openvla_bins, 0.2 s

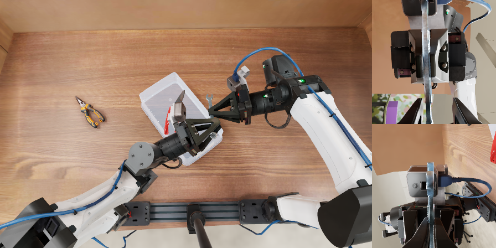R 70 -31 549, -97 18 18, 24 41 88, 5. L 72 3 525, 89 -45 -7, -26 -38 -89, 28. Camera 788, 0 -31 -95

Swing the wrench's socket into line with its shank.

128 128 128 128 128 128 0 126 124 130 126 127 123 76
